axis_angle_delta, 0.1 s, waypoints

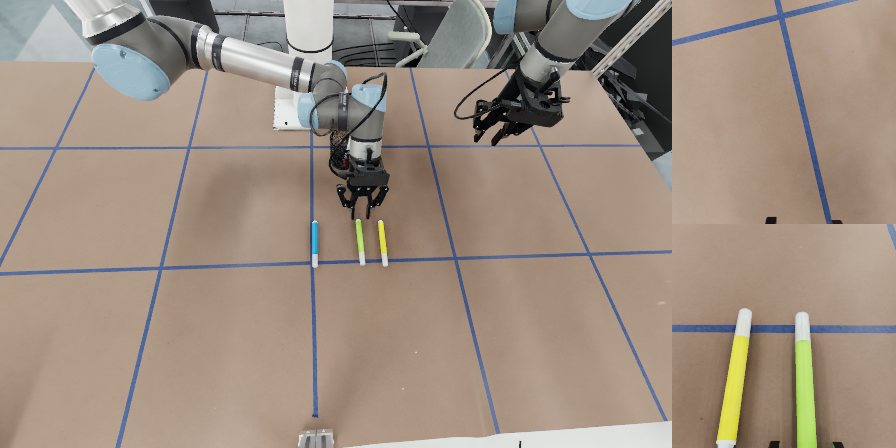R 473 130 36, 51 0 -86, 0 -100 0, 40. L 365 427 217, 0 0 -100, -24 -97 0, 41. Camera 802 9 703, -41 7 -91, 6 100 5

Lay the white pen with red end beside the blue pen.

right position: -0.5 -1.0 1.6; rotation: -0.05 1.00 0.00 8.5; gripper: 4.0
left position: 0.0 0.1 0.1; rotation: 0.73 0.00 0.69 0.3; gripper: 4.1
